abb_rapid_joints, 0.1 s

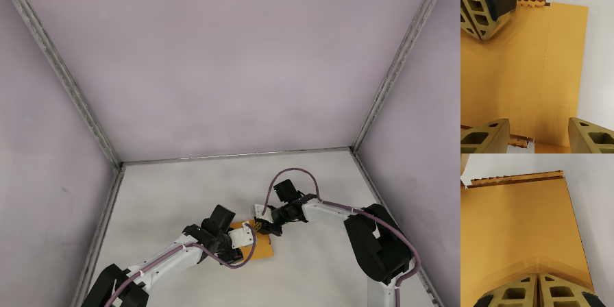R joints 24 115 71 -21 -42 -57, 349 -32 53, 1 73 -68, 100 -1 0, 0. L joints -37 93 57 -27 14 38, 272 43 84, 19 -47 -86, -97 -22 -9, 40. Camera -41 63 884, 68 -2 -73, -7 -100 -3
T_ROB_R: MoveAbsJ [23.6,115.4,70.9,-21.3,-42.1,-57.5], vmax, fine, tool0;
T_ROB_R: g_MoveTo 0.0;
T_ROB_L: MoveAbsJ [-37.4,93.5,57.5,-27.0,14.4,37.6], vmax, fine, tool0;
T_ROB_L: g_MoveTo 39.7;

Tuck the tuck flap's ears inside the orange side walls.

T_ROB_R: MoveAbsJ [23.7,115.9,71.6,-22.9,-42.2,-57.5], vmax, fine, tool0;
T_ROB_L: MoveAbsJ [-33.7,92.3,59.4,-31.6,19.4,39.2], vmax, fine, tool0;
